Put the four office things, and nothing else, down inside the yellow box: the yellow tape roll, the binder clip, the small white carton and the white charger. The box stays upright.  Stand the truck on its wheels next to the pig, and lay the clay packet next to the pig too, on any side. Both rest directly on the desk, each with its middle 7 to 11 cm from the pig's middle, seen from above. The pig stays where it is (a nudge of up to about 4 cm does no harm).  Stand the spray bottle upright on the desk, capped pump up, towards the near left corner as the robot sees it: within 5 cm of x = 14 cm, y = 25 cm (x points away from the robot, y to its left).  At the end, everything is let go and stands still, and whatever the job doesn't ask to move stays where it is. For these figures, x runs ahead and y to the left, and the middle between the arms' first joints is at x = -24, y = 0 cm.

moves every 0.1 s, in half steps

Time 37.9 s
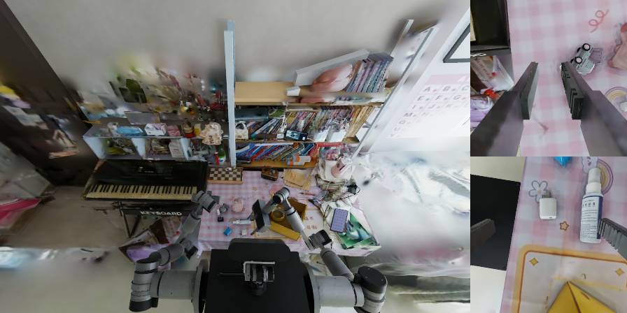C546 R515774367460591495488500599092e590739329 L455762403505590543599501487020e425743333

R494512501500500500460
R488522498500500500460
R488524498500498500470
R488524498500498500483
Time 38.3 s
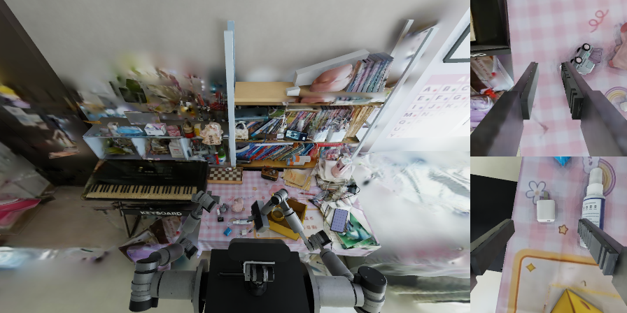C546 R513778367460591495487500599056e589739328 L455762403505590543599501487020e425743333

R488524498500500500494
R487526500
R487524500
R491518498
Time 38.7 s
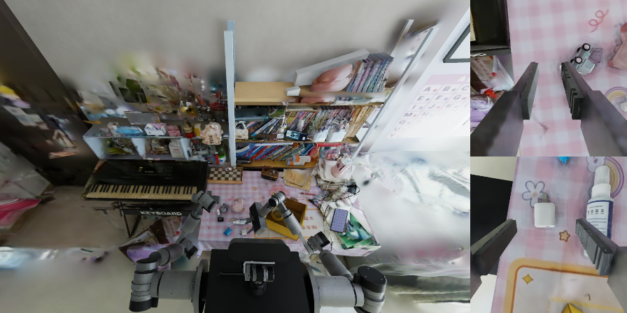C546 R510783367460591495487500599053e588741327 L455762403505590543599501487020e425743333

R493516499
R493518499
R491518498e486506489
R493516499e486506489
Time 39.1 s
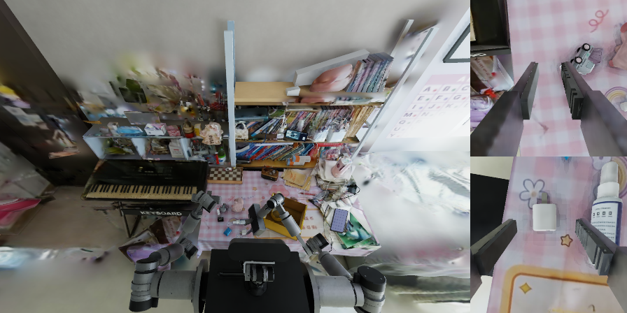C546 R509787367460591495487500599053e586742325 L455762403505590543599501487020e425743333

R493514499
R494512498
R494512498
R496510499
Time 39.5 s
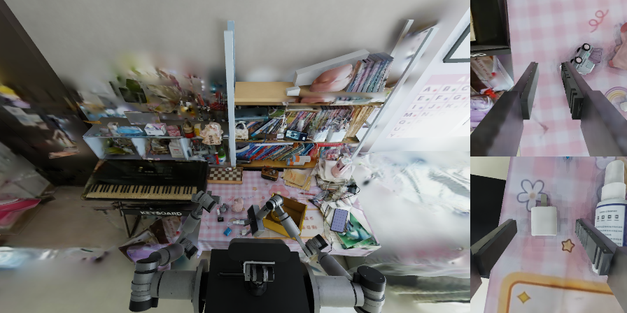C546 R507789367460591495487500599053e585743324 L455762403505590543599501487020e425743333

R497508500
R496508499
R496508499
R497508500
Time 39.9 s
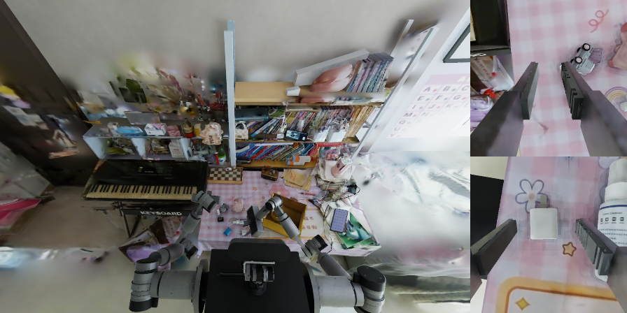C546 R507791367460591495487500599053e585743323 L455762403505590543599501487020e425743333

R497506500
R497506500
R498506499
R498506499
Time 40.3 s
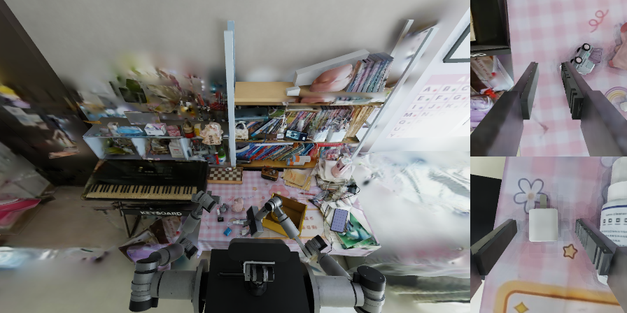C546 R506792367460591495487500599053e585743323 L455762403505590543599501487020e425743333

R497506500
R497506500
R496506499
R496506499
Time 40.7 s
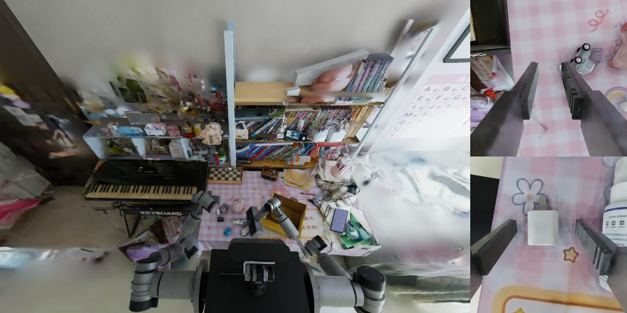C546 R505794367460591495487500599053e584743323 L455762403505590543599501487020e425743333

R497506500
R500504500
hold
hold
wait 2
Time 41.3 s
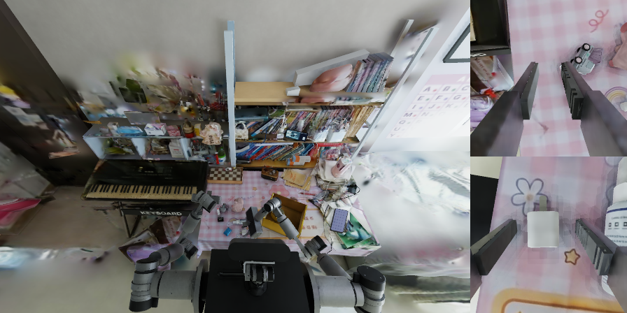C546 R505794367460591495487500599053e584743322 L455762403505590543599501487020e425743333

R500500500500500500460
R500500500500500500460
R500500500500500500467
R498500499500500500480
